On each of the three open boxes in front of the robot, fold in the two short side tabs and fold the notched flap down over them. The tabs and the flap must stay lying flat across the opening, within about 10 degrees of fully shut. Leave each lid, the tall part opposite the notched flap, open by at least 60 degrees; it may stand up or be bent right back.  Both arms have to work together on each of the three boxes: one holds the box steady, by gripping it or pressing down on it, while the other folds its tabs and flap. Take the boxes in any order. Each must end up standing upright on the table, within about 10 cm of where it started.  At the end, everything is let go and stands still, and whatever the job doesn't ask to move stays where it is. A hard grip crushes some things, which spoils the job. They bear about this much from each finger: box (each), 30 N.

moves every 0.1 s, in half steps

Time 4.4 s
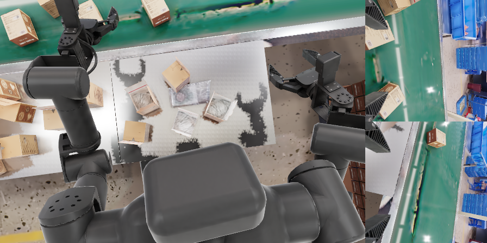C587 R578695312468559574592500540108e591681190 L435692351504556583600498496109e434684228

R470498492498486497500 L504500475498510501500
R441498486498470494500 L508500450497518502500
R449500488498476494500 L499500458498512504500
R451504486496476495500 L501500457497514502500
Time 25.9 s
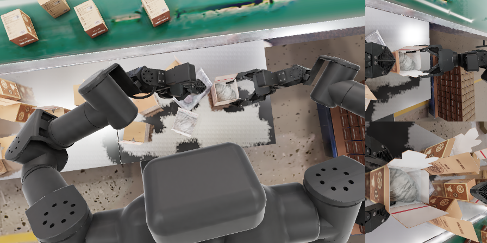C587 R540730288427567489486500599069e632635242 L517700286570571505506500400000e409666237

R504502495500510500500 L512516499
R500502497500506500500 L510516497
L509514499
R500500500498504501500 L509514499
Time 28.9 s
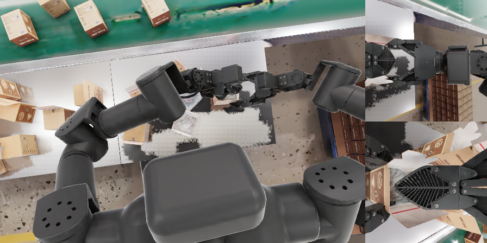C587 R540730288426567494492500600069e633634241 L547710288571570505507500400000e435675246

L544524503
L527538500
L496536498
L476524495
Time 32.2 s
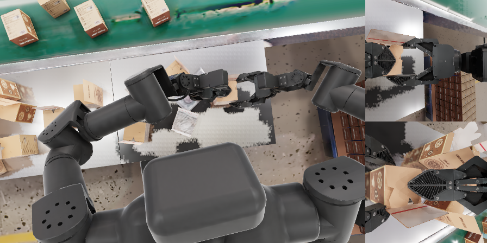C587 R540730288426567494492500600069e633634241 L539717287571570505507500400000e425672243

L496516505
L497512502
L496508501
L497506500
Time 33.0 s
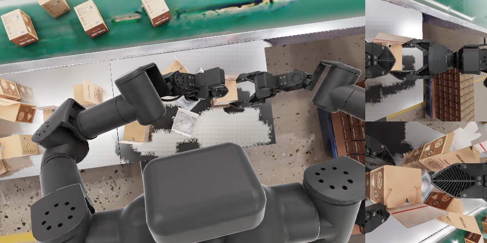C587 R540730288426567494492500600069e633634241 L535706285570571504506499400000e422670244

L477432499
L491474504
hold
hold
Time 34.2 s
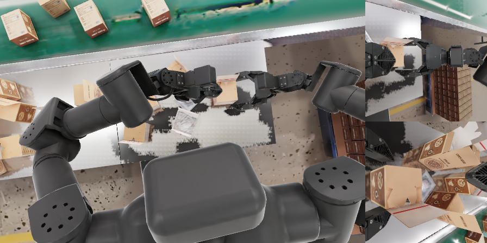C587 R541730288426567495493500600087e633632240 L528697283571570502503499400000e416666245

R526470501500500500508 L443482490502510499500
R537452507 L449492490501508502500
R541440512 L459494491501508502500
R545436514 L463496490500508500500
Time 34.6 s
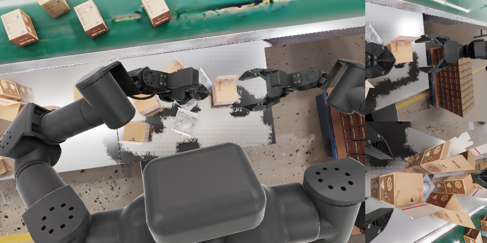C587 R549722287426567494493502600091e636625236 L518695280571570497497499400000e406661241

R529456513 L475500496
R518452501503506500500 L471500494500506500500
R515436487503508500500 L461498487502510499500
R517442490504508499500 L460502492501508502500
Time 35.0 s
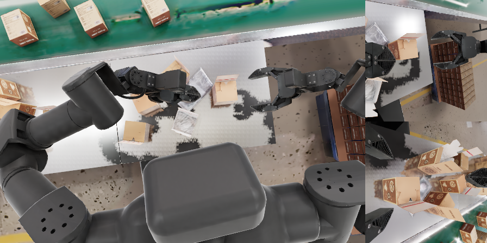C587 R553712286426567497497501600091e638616230 L511694278571570494491500400000e400657236

R486468478503512500500 L463504490500508500500
R456484463501516502500 L460502489500508500500
R449492450498514501500 L457506492501506502500
R449500453500514500500 L461504491501508502500
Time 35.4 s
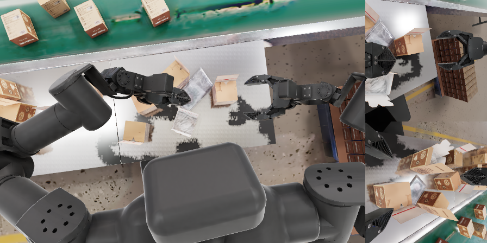C587 R546709280426567506507499600091e639611226 L504694276570570489485500401000e394652231

R444506454500516500500 L459506491500508500500
R445508451498512501500 L460506492500506500500
R444512454498512501500 L459508491498508501500
R441514456498514501500 L459506491500510500500
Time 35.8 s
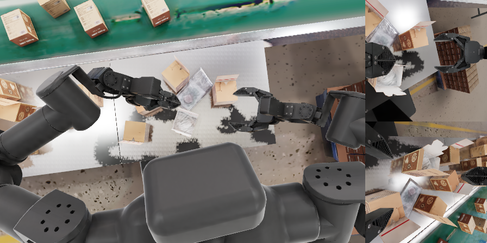C587 R536711272428567514518499598091e639613226 L496695273570570484478500402000e389648226

R441512456497512502500 L458508493501506502500
R441514456498510501500 L459508491501506502500
R441516459498510501500 L459506491500508500500
R443514460498510501500 L461508494500508500500
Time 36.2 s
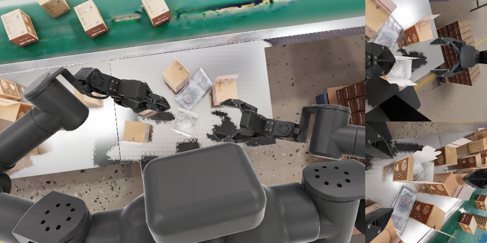C587 R525715265429568520526499596091e638621230 L488696270569570480472500404000e386644221

R466508473498506501500 L476508498
R471506477500504503500 L480506497498502501500
R474508484500506500500 L479504495500504500500
R469508478498504501500 L479504498
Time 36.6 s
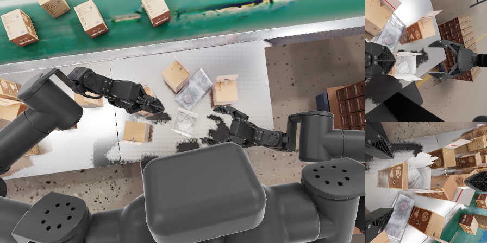C587 R519717261430567523530500595091e636627233 L484696269568570478469500405000e384643219

R475504483498504501500 L483506497501502502500
R482504486 L486504498
R486502491500504500500 L489504498500502500500
R487502492 L490504500
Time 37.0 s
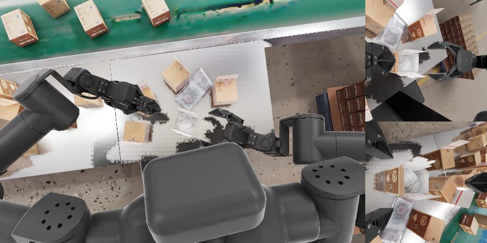C587 R516718259430567524532500595091e635632235 L482697269567570477468500405000e384642218

R487502489 L493504500
R489502491500502500500e496520495 L492504499498502501500
R488504494e495520494 L492502499
R490500497 L494502502
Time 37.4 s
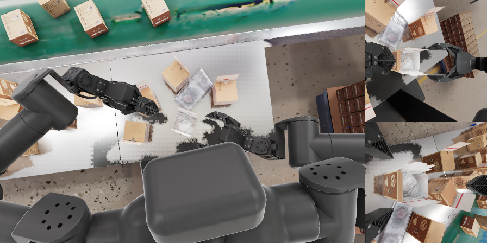C587 R514719256430568524533500594091e634635235 L480697268567570476467499406000e383641217

R496498501 L497502502
R501498504 L497502502
R499498506
R499498506
R500498503
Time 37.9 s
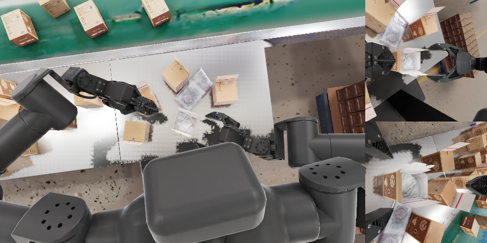C587 R514719257430567525533500594091e634637235 L480697268567570476467499406000e383641217

hold
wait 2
R480522507501502502500 L508512494
R462544513 L516524488503502500500
R472536506 L516518488
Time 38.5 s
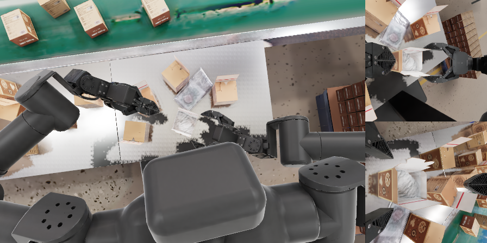C587 R509723259430567526534499594091e631643237 L481700268566571477467500406000e384642217

R476534505 L523524488
R469546508 L527538490
R472538506498500501486 L531548485
R484522502498500501486 L528550487
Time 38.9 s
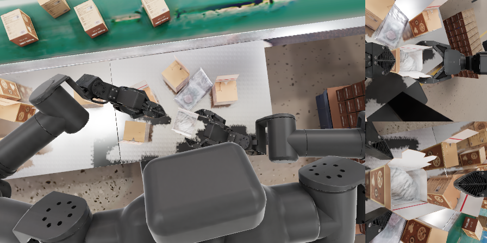C587 R504729261430566526535500594086e627651238 L485708266566571477466501406000e386646218

R494512499499500498474 L526546488
R496506495499500498480 L523542491
R499502496500500500487 L519532491
R500500497500500500494 L517526493
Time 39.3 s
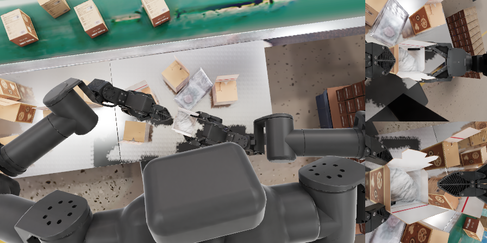C587 R504730261430567526535499594069e626652239 L489715265566571476466500406000e388651219

R500502497498500501494 L520514493
R500502497498500501494 L524508492
R500502497500500500504 L529504489
L535502484
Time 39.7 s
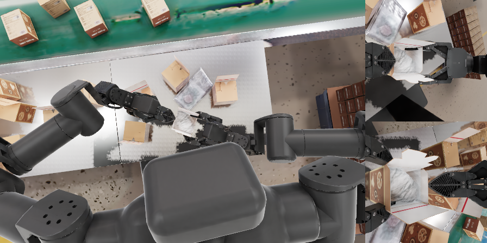C587 R504730261430566526535500594069e626652239 L493717263566571477467500406000e390653220

L537506486
L535510487
L526506488
L522498489
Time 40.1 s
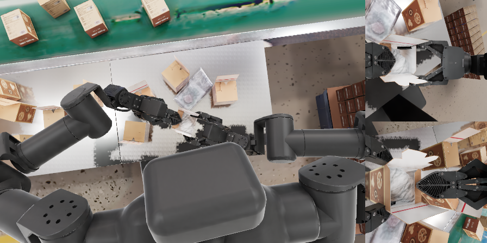C587 R504730261430566526535499594069e626652239 L498719262566571476466500406000e392656221

L527474490
L533450488
L550450484
L560464481
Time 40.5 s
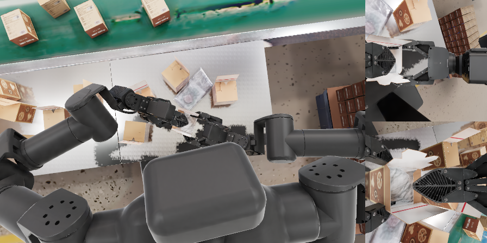C587 R503730261430566526535499594069e626652239 L504712259566571476467500406000e394657224

L567484476
L565498477
L548520480
L531534485e525528497
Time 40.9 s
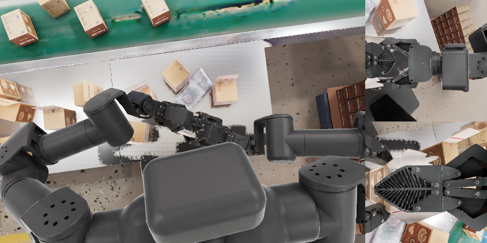C587 R503730260430566526535500594069e626652239 L515714256566571477466501406000e399662228

L500534497e505514486
L481520501
L467516512
L463516514
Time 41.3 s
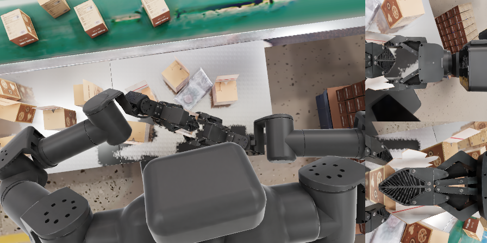C587 R503730260430566526535500594069e626652239 L511718257567571476466501406000e398662225

L468510511
L474504509
L479472508
L479444508
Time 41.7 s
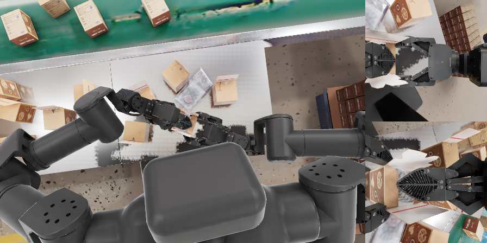C587 R503730260430566526535500594069e626652239 L505716258566571476466499406000e395659223

L484436512
L491460509
L492468503
L492466499
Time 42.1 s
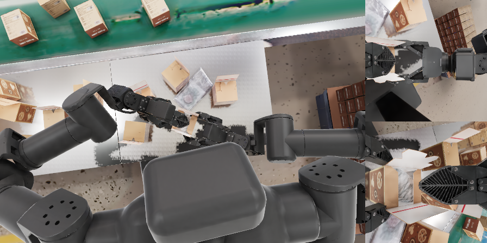C587 R503730260430566526535500594069e626652239 L503708259567571476466500406000e393656224

L492466503
L494472502
L496478501
L497482500
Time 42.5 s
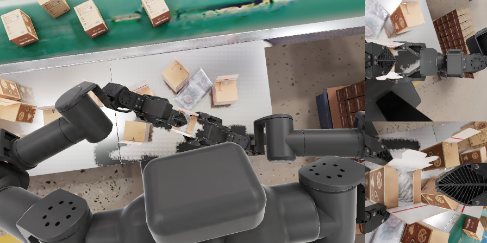C587 R503730260430566526535500594069e626652239 L502703259567571476466500406000e391654224

L498484501
L498484501
L497484500
L497486500
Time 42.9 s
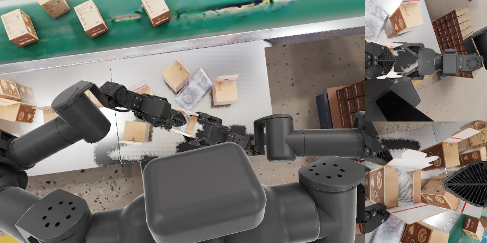C587 R503730260430566526535500594069e626652239 L501700259567571476466500406000e391653224

L497490500
L500494500
L502496499
L502496499
L503496498
L502498499
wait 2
L490496473
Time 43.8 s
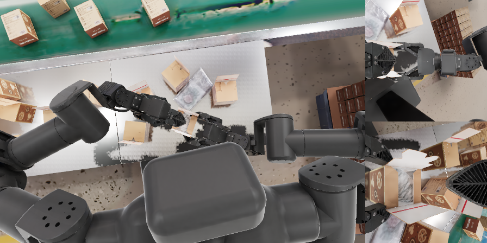C587 R503730260430566526535500594069e626652239 L501699259567571476466500406000e390652224

L479494444
L479498444
L480508445
L479514441
